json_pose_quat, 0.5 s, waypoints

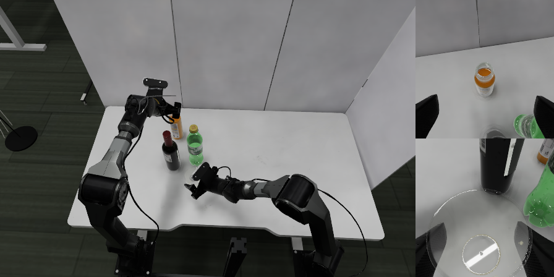R 278 129 71, 43 70 -57, 85 -53 0, 70. L 449 239 288, 63 -10 -77, -16 -99 0, 99. Camera -179 37 1024, 56 4 -82, 6 -100 -1
{"right": {"position": [0.278, 0.129, 0.071], "rotation": [0.225, -0.775, -0.432, -0.403], "gripper": 0.070}, "left": {"position": [0.449, 0.239, 0.288], "rotation": [0.028, 0.937, -0.076, 0.339], "gripper": 0.099}}

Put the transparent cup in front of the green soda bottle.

{"right": {"position": [0.279, 0.129, 0.067], "rotation": [0.225, -0.776, -0.431, -0.402], "gripper": 0.066}, "left": {"position": [0.463, 0.239, 0.280], "rotation": [0.027, 0.935, -0.073, 0.346]}}
